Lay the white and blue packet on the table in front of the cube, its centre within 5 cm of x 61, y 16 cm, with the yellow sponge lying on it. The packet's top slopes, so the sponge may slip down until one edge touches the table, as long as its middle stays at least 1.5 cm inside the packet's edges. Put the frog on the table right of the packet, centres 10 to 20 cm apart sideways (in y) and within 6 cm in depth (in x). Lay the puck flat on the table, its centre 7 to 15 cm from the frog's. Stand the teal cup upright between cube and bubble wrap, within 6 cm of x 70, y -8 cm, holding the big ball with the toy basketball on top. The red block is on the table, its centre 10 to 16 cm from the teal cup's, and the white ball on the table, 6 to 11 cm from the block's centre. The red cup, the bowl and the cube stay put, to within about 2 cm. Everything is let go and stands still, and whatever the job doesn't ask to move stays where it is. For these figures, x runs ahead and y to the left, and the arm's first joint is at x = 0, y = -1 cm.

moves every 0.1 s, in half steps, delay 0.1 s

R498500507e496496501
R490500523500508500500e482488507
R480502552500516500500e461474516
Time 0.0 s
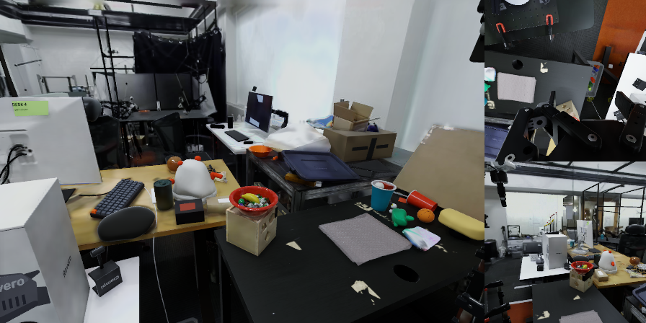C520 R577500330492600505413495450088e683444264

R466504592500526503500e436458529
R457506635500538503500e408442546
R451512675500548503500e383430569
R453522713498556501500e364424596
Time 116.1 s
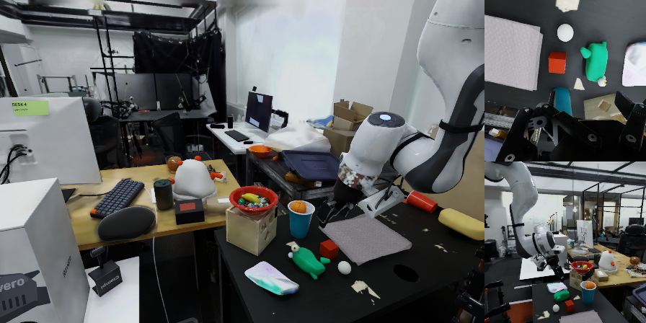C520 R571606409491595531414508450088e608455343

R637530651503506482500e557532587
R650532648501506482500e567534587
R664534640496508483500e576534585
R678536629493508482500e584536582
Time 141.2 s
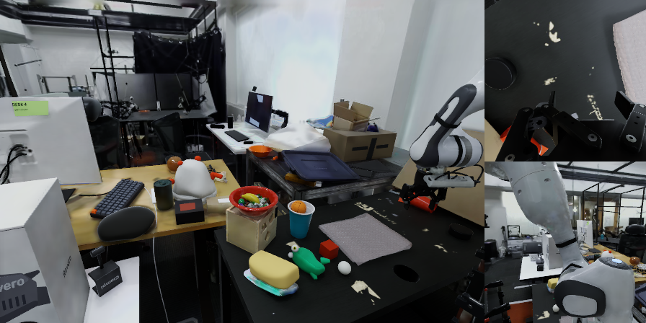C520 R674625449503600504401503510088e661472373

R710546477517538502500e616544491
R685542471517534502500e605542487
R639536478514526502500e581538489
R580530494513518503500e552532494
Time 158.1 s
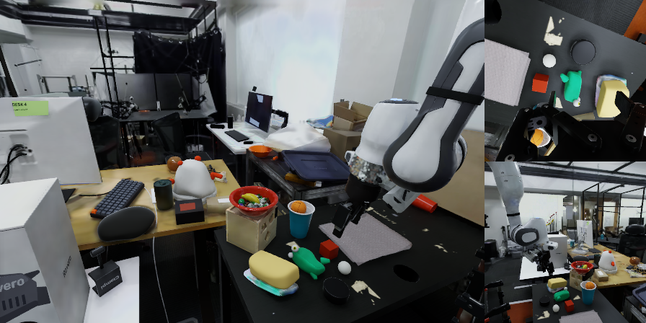C520 R569600384489599512423499436088e617443333

R513494487498492494500
R511494488496492495500
R511494488496492495500
R511494488496492495500
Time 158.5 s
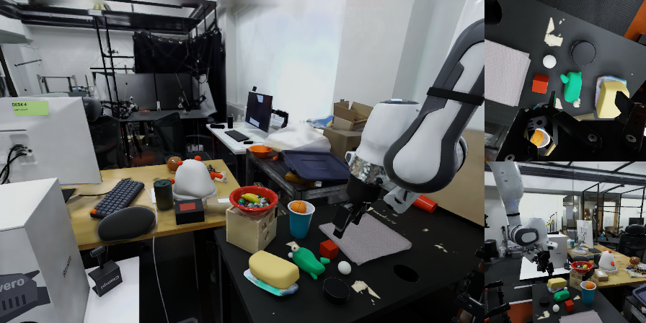C520 R569600384489599512424499436088e617443333

R511494488496492495500
R511494488496492495500
R511494488496492495500
R509492492497494497500
R507492497
R506494498
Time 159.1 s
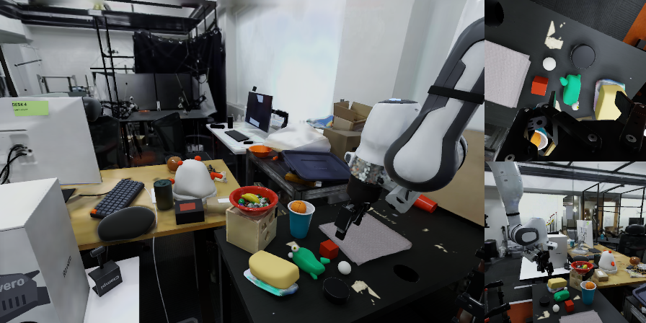C520 R570600383490599510425500433088e617443332

R507496499
R507498499
R507498499
R507498499
R507498499
R506498501
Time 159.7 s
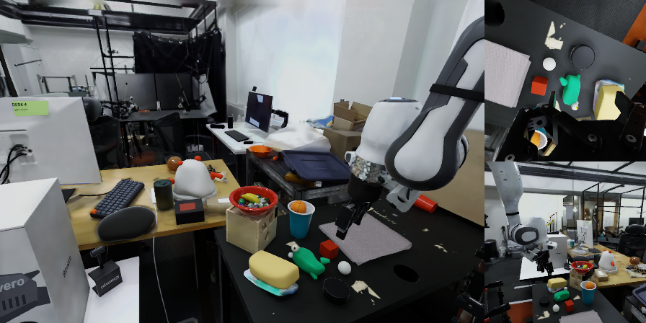C520 R570599382490599510426500433088e617442332

R504498502
hold
hold
hold
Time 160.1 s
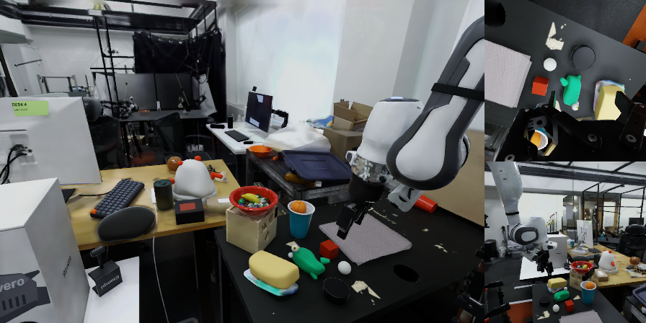C520 R570599383491599510426500433088e618442332

hold
hold
hold
hold
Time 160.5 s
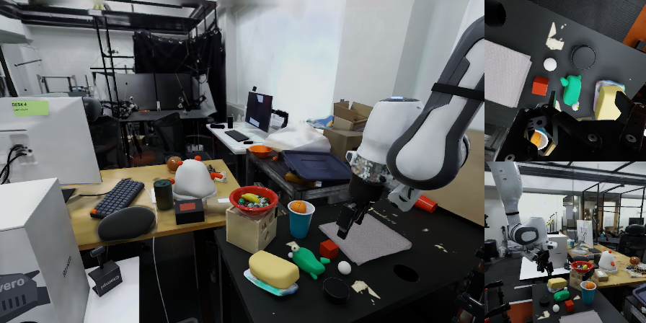C520 R570599383491599510426500433088e618442332

hold
hold
hold
hold
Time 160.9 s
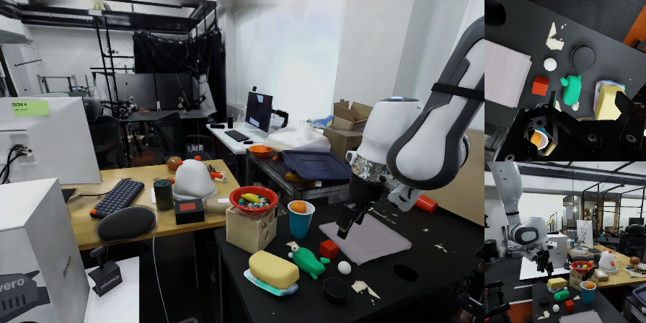C520 R571599383491599510426500433088e618442332

hold
hold
hold
hold
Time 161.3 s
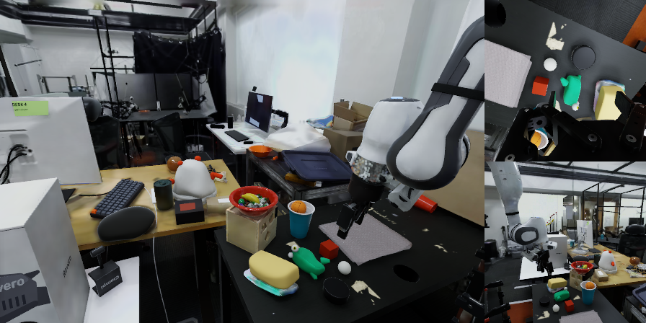C520 R571599383491599510426500433088e618442332

done
